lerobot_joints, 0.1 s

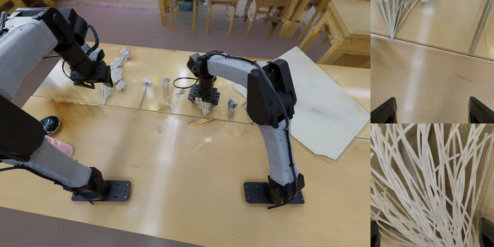R joints 31 136 110 -64 1 46, 389 -74 18, 1 -2 -100, -25 -97 1, 87. L joints 1 99 94 -76 -1 -4, 351 321 188, 16 2 -99, 10 -100 0, 66. Camera -32 2 617, 46 1 -89, 1 -100 -1
{"right_j1.pos": 31.5, "right_j2.pos": 135.5, "right_j3.pos": 110.0, "right_j4.pos": -64.5, "right_j5.pos": 1.0, "right_j6.pos": 46.3, "right_grip.pos": 89, "left_j1.pos": 1.2, "left_j2.pos": 99.1, "left_j3.pos": 94.0, "left_j4.pos": -75.6, "left_j5.pos": -0.9, "left_j6.pos": -4.2, "left_grip.pos": 67}

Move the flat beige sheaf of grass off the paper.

{"right_j1.pos": 32.2, "right_j2.pos": 134.0, "right_j3.pos": 106.6, "right_j4.pos": -61.7, "right_j5.pos": 3.3, "right_j6.pos": 47.6, "right_grip.pos": 86, "left_j1.pos": 1.2, "left_j2.pos": 99.1, "left_j3.pos": 94.0, "left_j4.pos": -75.6, "left_j5.pos": -0.9, "left_j6.pos": -4.2, "left_grip.pos": 67}
